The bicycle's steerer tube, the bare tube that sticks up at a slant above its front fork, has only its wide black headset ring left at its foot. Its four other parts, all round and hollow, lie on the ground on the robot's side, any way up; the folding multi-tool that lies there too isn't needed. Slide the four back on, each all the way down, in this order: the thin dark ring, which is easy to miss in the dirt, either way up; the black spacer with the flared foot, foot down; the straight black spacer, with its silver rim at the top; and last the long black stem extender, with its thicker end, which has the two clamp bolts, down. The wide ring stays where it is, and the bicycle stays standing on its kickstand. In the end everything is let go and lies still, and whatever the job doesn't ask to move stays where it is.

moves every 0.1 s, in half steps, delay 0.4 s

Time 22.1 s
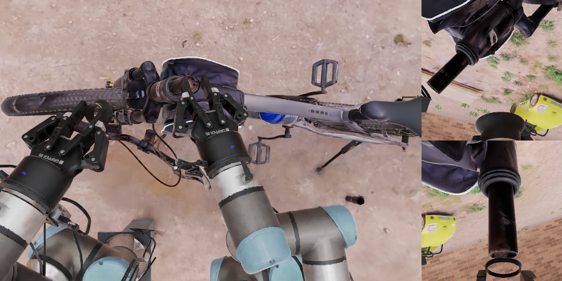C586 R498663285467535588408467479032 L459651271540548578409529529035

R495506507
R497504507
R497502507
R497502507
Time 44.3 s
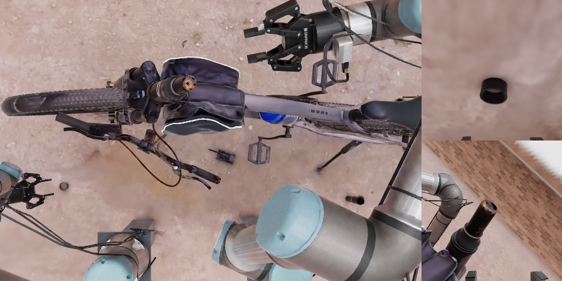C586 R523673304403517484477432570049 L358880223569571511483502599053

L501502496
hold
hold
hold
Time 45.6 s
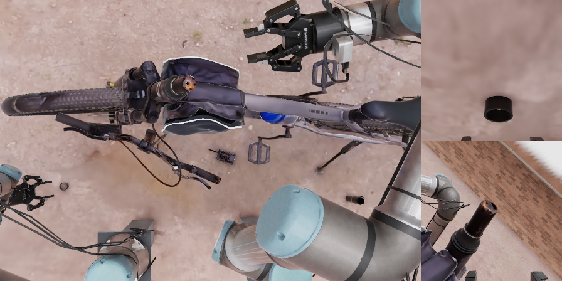C586 R523673304403517484477432570049 L357884221570571511484500599053

L538556506503508503500
L526538504
L516522502
L507512503500502500460
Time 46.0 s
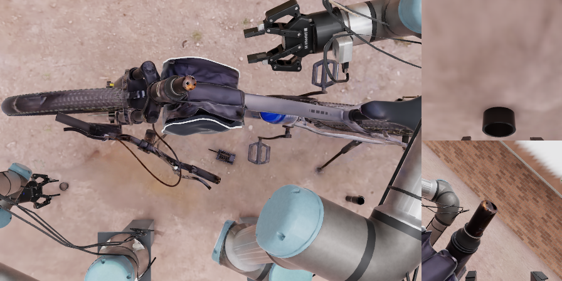C586 R523673304403517484477432570049 L362893222568573509491496600053

L503506503500502500460
L501504503500500500460
hold
L499500502500500500460
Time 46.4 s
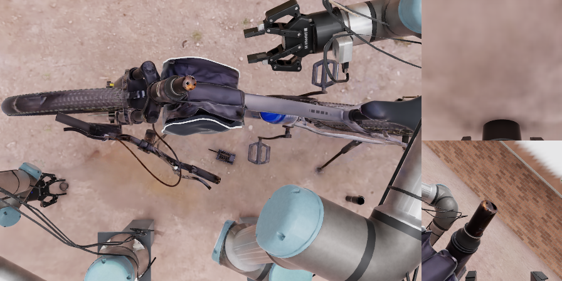C586 R523673304403517484477432570049 L365897222568573508493495600053

L499500502500500500466
L499500502500500500466
L499500502500500500466
hold
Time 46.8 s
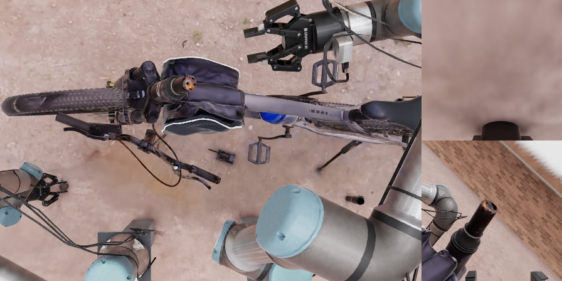C586 R523673304403517484477432570049 L365897223568573508493496600035

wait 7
R487498501500500496505 L499486502
R475498503500500494505 L499474502
R440496506503498486505 L502434507504504500490
R408492511505496481505 L505396510508506497490
R363492515508494473500 L518348524519518490490
R330494517510492469500 L530314538529528486490
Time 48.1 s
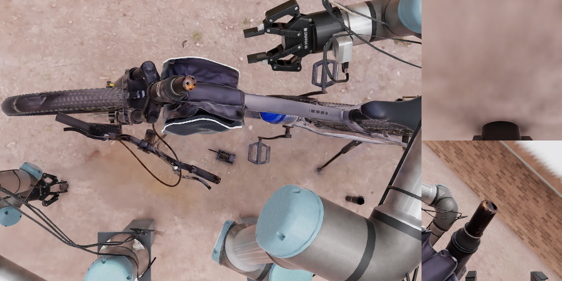C586 R523674304403517484476433570049 L366897223568573508494496600034

R304496518512492468500 L541288548540536481490
R289500518514492469500 L549272556547540480490
R282502514514492469500 L557264559549542478490
R279504510515492472500 L558260561551544479490
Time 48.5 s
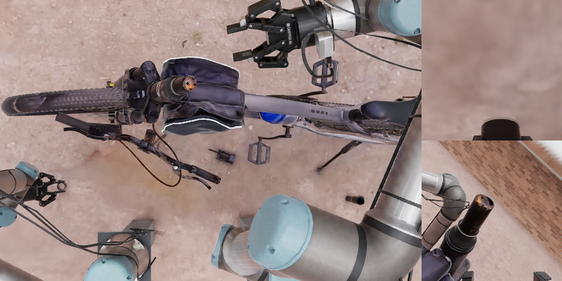C586 R513673305405525482470434568054 L366886224569572508497492600034

R281504490514494471500 L560258560553544480490
R284504471513498473500 L562258561555544481490
R299508432510502474500 L565258560556542483490
R313512401508506475500 L565260560556542483490
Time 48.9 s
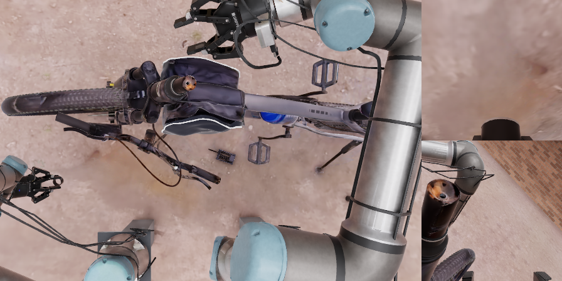C586 R489674308410539481458435564054 L372860230576564508511475596034

R334518371507510477500 L565260558557542486490
R349522349504514478500 L568260557557540486490
R370524348505516483500 L568260557557540486490
R390524354503516486500 L571260556558538488490
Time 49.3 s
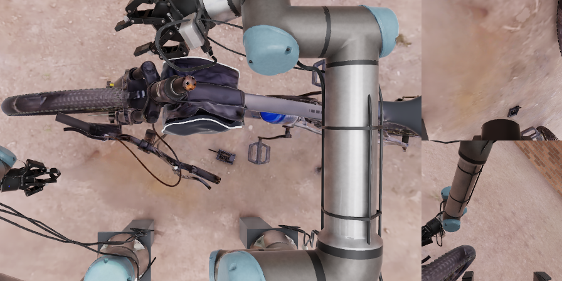C586 R463675305416550481450438560054 L379832238582556507525453584034

R417520382502514490500 L571260554558538488490
R439516408502512494500 L571260554560538489490
R461510440501508496500 L571260554559536491490
R478506463 L572260552561536492490
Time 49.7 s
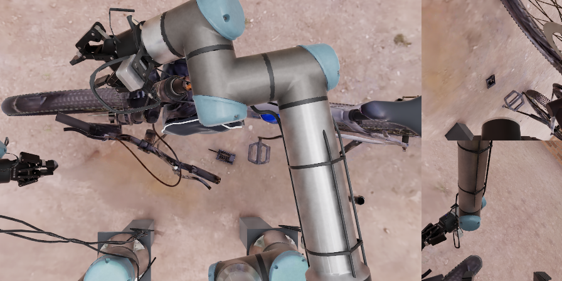C586 R444678289420558486447441561054 L386803245587549505534433566034

R488502480 L575260551561536492490
R495500490 L575260549563534492490
R498500495 L578260548563534492490
L579260546562532494490
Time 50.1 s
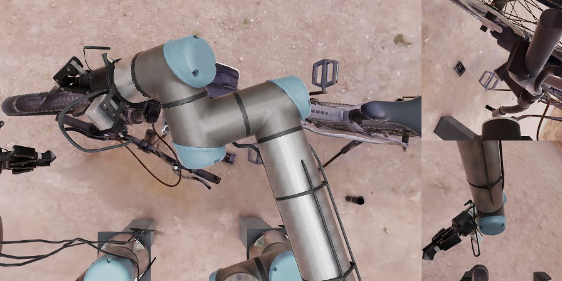C586 R436680277421561491448442563054 L395775251590544502539418541034

L579260544564532495490
L581260545564532495490
L583260541564530495490
L584262539565530493490
